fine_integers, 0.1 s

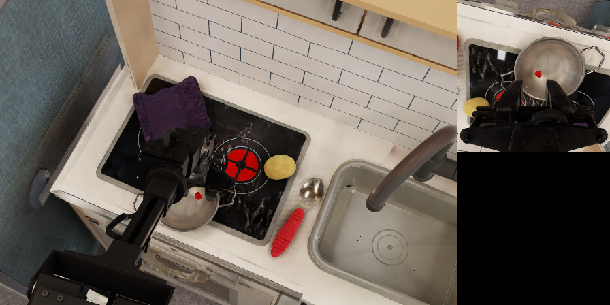R 255 33 73, 5 -1 -100, -27 96 -2, 29. Camera 29 -121 847, 35 17 -92, 43 -90 0
25528,3320,7312,-4143,30626,-192,2930

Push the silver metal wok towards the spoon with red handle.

25068,4164,6332,-4846,30833,-71,2838
